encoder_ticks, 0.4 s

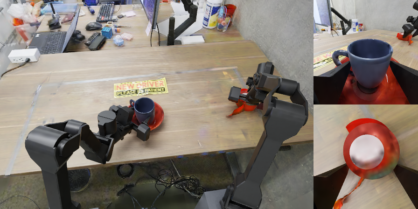R joints -29 116 78 -28 0 0, 403 -475 31, 35 -20 -91, -49 -87 0, 86. L joints -26 112 32 68 18 4, 378 8 79, 70 -68 -21, -70 -71 -1, 73. Camera -120 15 723, 64 -9 -76, -14 -99 0
1716,3369,2933,1732,2052,2050,86,1756,3325,2407,2823,2254,2099,73

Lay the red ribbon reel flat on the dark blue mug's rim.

1717,3386,2962,1721,2053,2051,86,1756,3325,2407,2823,2255,2099,33
